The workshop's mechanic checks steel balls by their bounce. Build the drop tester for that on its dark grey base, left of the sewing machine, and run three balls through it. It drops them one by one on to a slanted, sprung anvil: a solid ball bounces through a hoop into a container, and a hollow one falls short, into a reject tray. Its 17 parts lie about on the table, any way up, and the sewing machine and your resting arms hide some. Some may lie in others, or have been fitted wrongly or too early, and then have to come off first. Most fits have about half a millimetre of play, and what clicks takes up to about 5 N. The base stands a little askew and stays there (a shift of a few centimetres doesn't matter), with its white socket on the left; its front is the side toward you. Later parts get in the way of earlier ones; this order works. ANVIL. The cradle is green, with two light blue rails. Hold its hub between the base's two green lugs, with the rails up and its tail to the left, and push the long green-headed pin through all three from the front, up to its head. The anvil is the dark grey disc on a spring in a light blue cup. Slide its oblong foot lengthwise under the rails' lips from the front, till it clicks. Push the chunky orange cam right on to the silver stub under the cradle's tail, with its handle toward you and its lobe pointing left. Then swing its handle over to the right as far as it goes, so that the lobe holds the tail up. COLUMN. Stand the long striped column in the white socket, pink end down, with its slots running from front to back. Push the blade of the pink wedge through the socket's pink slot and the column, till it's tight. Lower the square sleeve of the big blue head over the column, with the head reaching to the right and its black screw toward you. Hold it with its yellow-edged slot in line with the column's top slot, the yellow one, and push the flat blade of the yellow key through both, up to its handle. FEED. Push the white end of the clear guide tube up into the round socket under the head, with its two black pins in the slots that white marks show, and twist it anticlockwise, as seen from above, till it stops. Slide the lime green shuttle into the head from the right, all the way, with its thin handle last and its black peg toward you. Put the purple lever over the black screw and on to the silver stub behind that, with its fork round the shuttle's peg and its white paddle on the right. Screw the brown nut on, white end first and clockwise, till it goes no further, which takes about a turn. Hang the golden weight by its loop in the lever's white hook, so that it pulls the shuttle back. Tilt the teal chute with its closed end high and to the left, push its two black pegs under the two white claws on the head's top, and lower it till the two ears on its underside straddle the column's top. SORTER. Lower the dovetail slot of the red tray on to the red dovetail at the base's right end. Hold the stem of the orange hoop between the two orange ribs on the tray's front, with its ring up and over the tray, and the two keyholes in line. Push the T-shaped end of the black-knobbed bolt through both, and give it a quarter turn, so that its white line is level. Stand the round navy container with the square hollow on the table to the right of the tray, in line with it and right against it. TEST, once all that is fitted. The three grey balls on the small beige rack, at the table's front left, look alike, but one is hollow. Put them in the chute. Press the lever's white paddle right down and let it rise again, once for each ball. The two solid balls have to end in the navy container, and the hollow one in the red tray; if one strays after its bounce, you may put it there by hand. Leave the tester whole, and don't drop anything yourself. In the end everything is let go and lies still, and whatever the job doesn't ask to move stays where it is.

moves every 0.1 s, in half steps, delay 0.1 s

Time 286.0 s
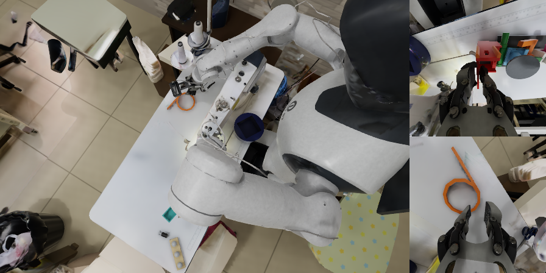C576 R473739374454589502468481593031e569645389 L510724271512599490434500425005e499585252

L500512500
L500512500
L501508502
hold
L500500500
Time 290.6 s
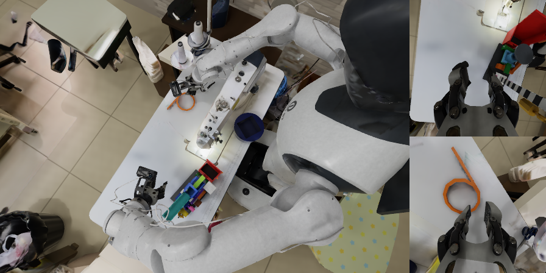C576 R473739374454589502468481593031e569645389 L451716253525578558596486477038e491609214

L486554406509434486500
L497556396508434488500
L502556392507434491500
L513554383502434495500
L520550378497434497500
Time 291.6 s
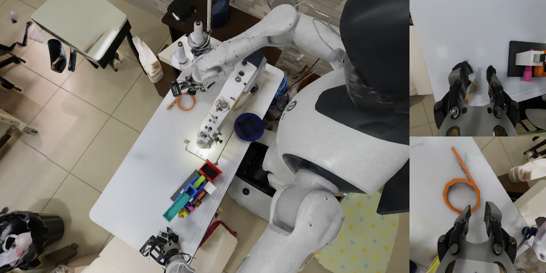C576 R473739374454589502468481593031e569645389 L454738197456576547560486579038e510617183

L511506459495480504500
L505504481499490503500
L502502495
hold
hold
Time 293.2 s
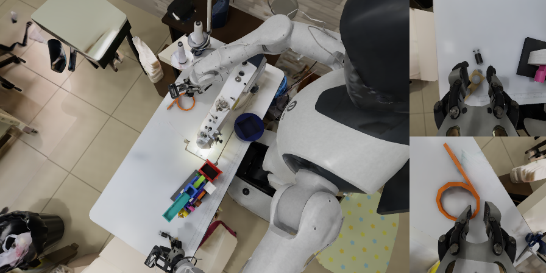C576 R470746374454589502467481593028e566650383 L456740190448576539550490586038e512616181

R494516500
R500508500
hold
hold
R500502500500498500472
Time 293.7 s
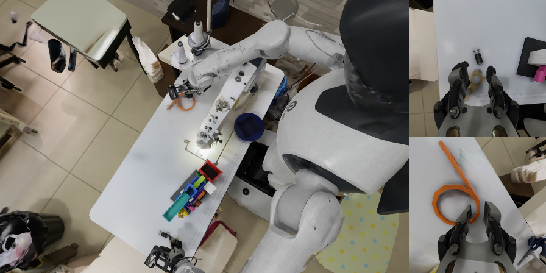C576 R469749375454589502468481593028e564652380 L456740190448576539550490586038e512616181

R500502500500498500472
R500502500500500500484
R500500500500500500493
R500500500500500500493
R500500500500500500493
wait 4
R501476497
R501454497
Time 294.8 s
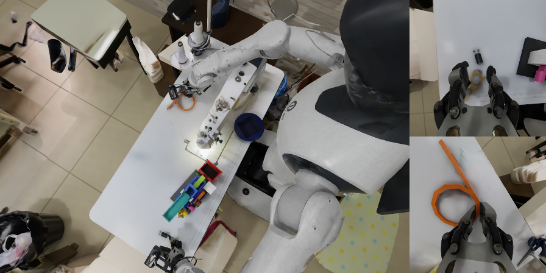C576 R469749375454589502467481592008e564652380 L456740190448576539550490586038e512616181

R496422484504488505493
R494402470508476510493
R495388444513458516493
R497384428516446519493e525444542
R499382416517440521493e525448535
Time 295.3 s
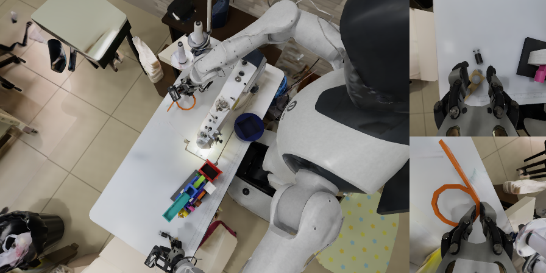C576 R469728366448585498449471581008e568639389 L456740190448576539550490586038e512616181

R498378415516442524493
R496376415517442526493
R499380416517442527493
R501382416516442528493e517458515
R503382417514444529493e516468513
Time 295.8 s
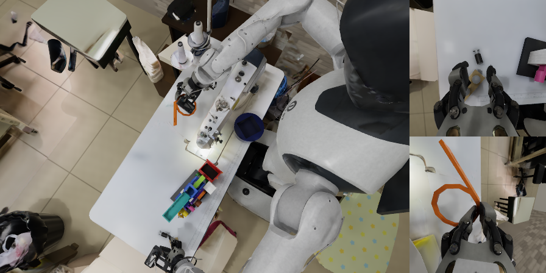C576 R468700343437574479425447540008e572626395 L456740190448576539550490586038e512616181

R502380413511446532493
R506382412510444535493
R517394407509444538493
R526404408509446538493e509488507
R542422399507448540493e509502507
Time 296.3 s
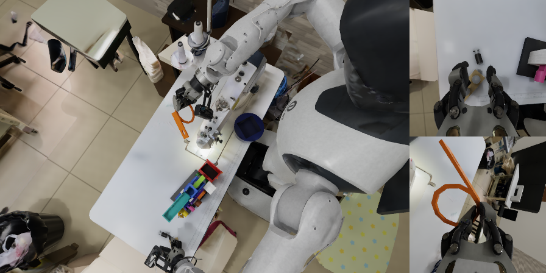C576 R471673320434558452436423496008e574619396 L456740190448576539550490586038e512616181

R553434395504448542493
R574460389506448541493
R581472390506450543493
R589500393512454545493e492528497
R588522398515458548493e484536491
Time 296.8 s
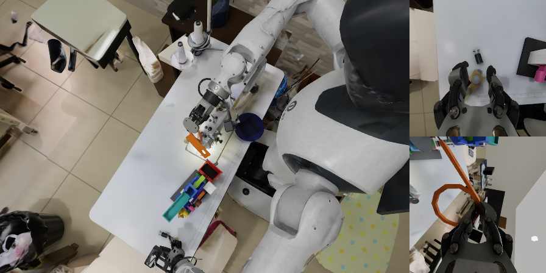C576 R485660296442539428473408472008e575619397 L456740190448576539550490586038e512616181

R587546405519464548493
R583560413525468550493
R581576422527474552493
R579584428530476553493e460536460
R576588433528478549493e460542454
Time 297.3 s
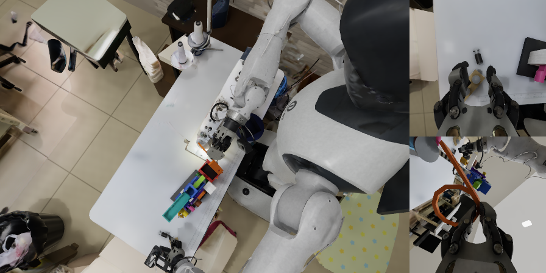C576 R504671273449529419529417452008e568625391 L456740190448576539550490586038e512616181

R571586435526482548493
R555584450521486537493
R543578463517488527493
R516562487510494515493
R503548497
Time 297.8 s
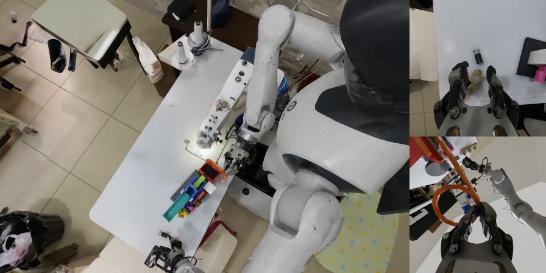C576 R520693259450527417565448444008e558634378 L456740190448576539550490586038e512616181

R493524503
R498508501
hold
hold
R497502503
R494504507
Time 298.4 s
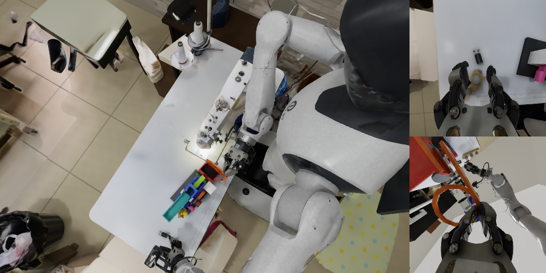C576 R520698260451527417566449444008e557637377 L456740190448576539550490586038e512616181

R492508507
R491508510
R491508510e496490495
R491508510499502498493e495486493
R491508510
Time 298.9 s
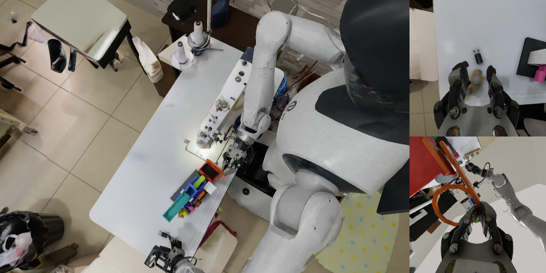C576 R519700261451527417565449444008e557637377 L456740190448576539550490586038e512616181

R491506510
R490504508
R490504508
R490502508
R491502510
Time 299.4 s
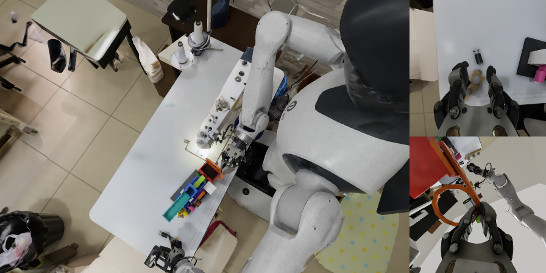C576 R517701262451527417565448444008e557636376 L456740190448576539550490586038e512616181

R491502510e497486497
R490502508e496486495
R493500505
R496500501
hold
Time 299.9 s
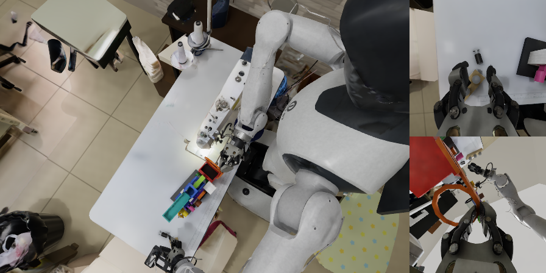C576 R516702264451527417565448444008e557634376 L456740190448576539550490586038e514618180

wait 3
L491516506
L482534514
L477536512
L467524504502490506500e615610454
L465518516504494505500e556582488
L473516517503498503500
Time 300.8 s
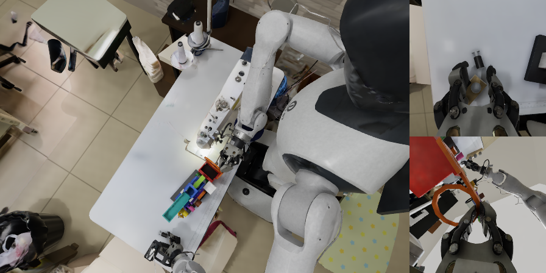C576 R516702264451527417565448444008e556634376 L454748192450578537550491586038e532633169

L486510508
L497506503
hold
L503504497
L503504497
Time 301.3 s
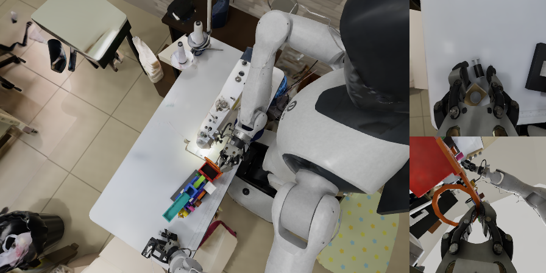C576 R516702264451527417565449444008e556634376 L450749194448576538550491586038e534640170

L504504499
L504502499
hold
hold
hold
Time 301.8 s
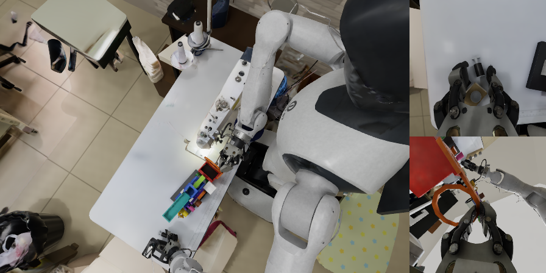C576 R516702264451527417565449444008e556634376 L451750194448577538550491586038e534640170

hold
L500500500501498502462
L500500500501500502462
L501500502502500499475
L500500500500500500483
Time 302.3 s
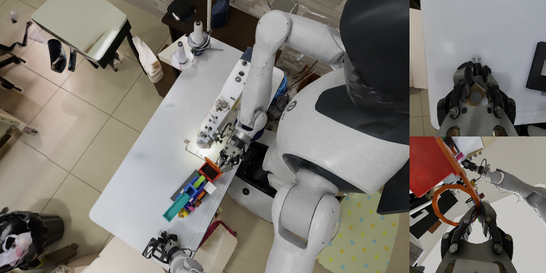C576 R516702264451527417565449444008e556634376 L451750194448576538550490586018e535640170

L500500500500500500483
L500500500500500500483
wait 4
L500476500
L502452499
L507444508498492490490
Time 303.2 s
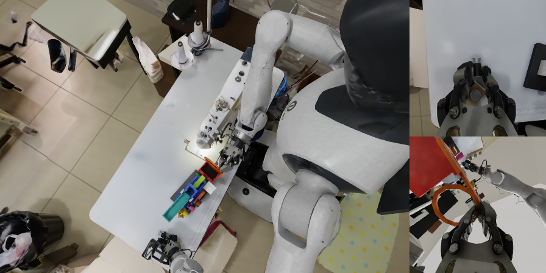C576 R516702264451527417565449444008e556634376 L451746194447576538548489587018e535637169

L515470511497492486490
L522466522499486481490
L534454532505468470490
L541440548511458463490
L567434553520460460490
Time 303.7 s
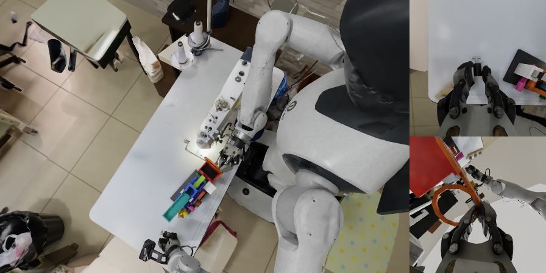C576 R516702264451527417565449444008e556634376 L455737197455584530532484593018e538628167

L585428550529460460490
L600430540540462465490
L604432538546466471490e604490495
L601448531555470480490e607492504
L598460530558476490490
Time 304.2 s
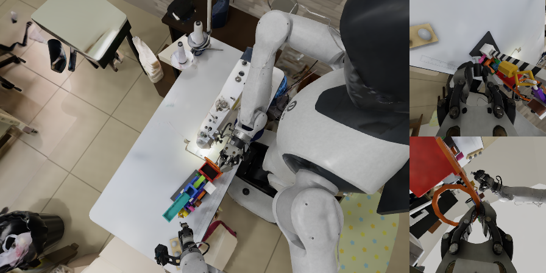C576 R516702264451527417565449444008e556634376 L480719210474584548486447584018e563630164

L595482537561482497490
L591494550562490503490
L591512567563498507490
L593524581565504511490
L591534593564510513490e511584528
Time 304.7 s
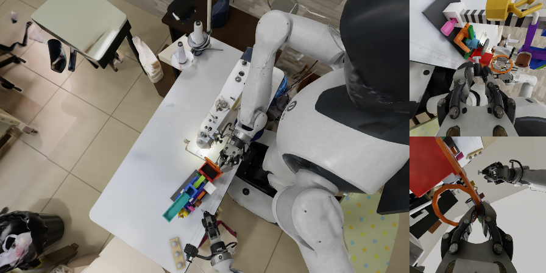C576 R516702264451527417565449444008e556634376 L504715224469545584483411541018e583637170

L586540597561512517490e500604539
L572538589551514514490
L558534580542512513490
L536524563530508511490e499580552
L526520554524504506490e503566551
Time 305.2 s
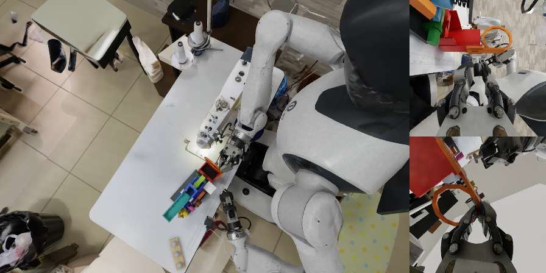C576 R516702264451527417565449444008e556634376 L523723245477499597498400498018e583659179

L503510544512500504490
L493506537
L492498518
L497498508
hold
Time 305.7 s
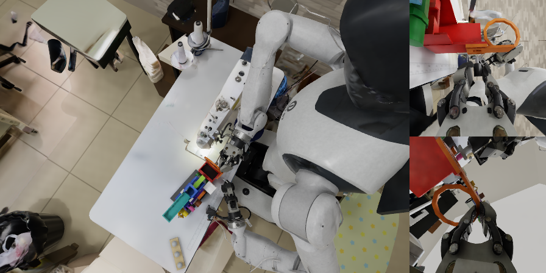C576 R516702264451527417565449444008e556634376 L525725253478491597500400491018e584667185

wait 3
L496500501502500499490
L493500503
L491498506
L490498506
L493498503
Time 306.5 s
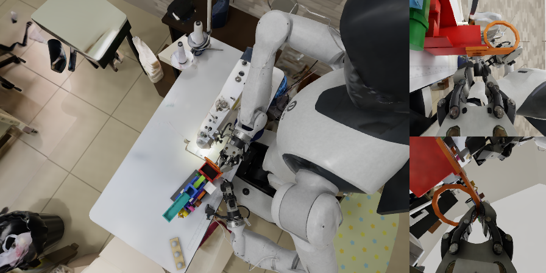C576 R516702264451527417565449444008e556634376 L523725254478490597499401490018e583668186

hold
hold
hold
L498500501501504502490
L496498501
L496500501
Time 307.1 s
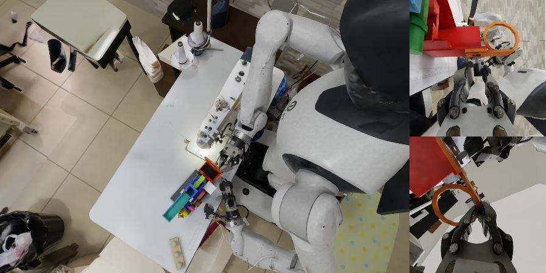C576 R516702264451527417565449444008e556634376 L522724255479490597500401489018e582668186

L497500503
L497500503
L497500503
L497500503
L496500506
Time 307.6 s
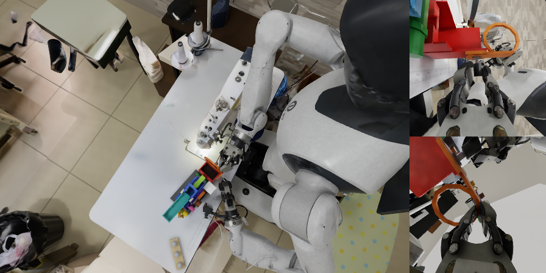C576 R516702264451527417565449444008e556634376 L521724255479490597500401489018e582669186

L496500506
L495500504
hold
hold
hold
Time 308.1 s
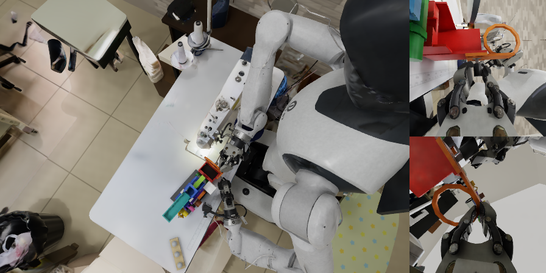C576 R516702264450527417565449444008e556634376 L521724256479490597500401489018e581669186

hold
L499500503
hold
L497500503
L497500503
L496498506
L496498506
L496498506
L496500506e507508512
L496500506e507508512
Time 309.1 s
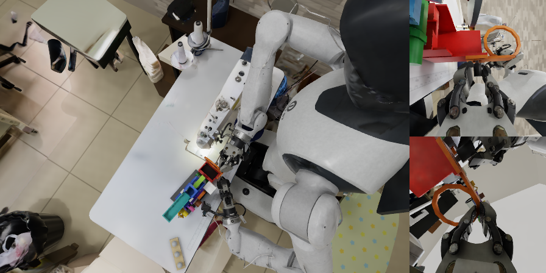C576 R516702264450527417565449444008e556634376 L520724257479490597500401489018e581670187

L495498504
L495498504
L494500507
L495498504
hold
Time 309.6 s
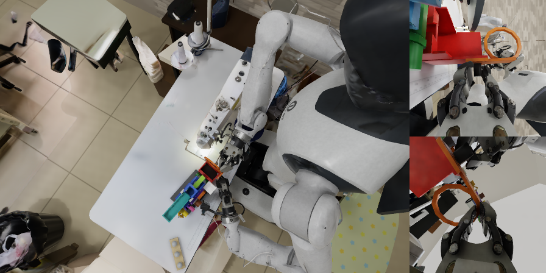C576 R516702264450527417565449444008e556634376 L519724258480490597500401489018e581671188

hold
hold
R500500500500500500519
R500500500500500500519
R500500500500500500515
hold
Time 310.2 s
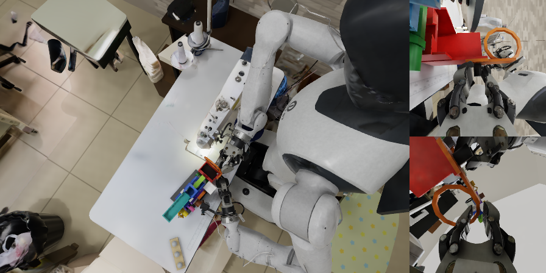C576 R516702264450527417565449444023e556634376 L518724259480490597500401489018e581671188

hold
hold
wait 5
R513494521501500497523
R525488540501500497523
R537484571506504478514
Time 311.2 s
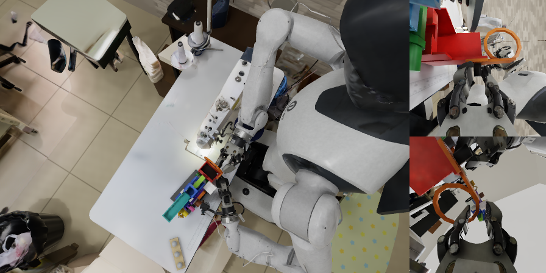C576 R517701266451528417565448444039e558632378 L518724259479490597500401489018e581671188

R546482589511506459500
R551482600515510447500
R551486605516512442500
R552500608512518444500
R549512612510526444500e591464560
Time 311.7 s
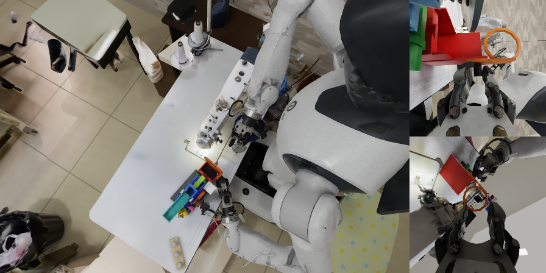C576 R530699289463556426533433434047e572615393 L518724259479490597500401489018e581671188

R550532609508534445500e588488557
R549536605505538448500
R554546592510538449500
R552546582514540449500
R553546563517540452500
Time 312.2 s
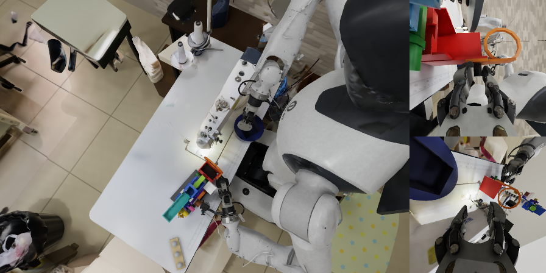C576 R541707313474575439483435426047e589610404 L518724259479490597500401489018e581671188

R554546554520540453500e514516509
R555546540523538454500e498526505
R554544528523538454500
R556544521525536455500
R552546522527536455500
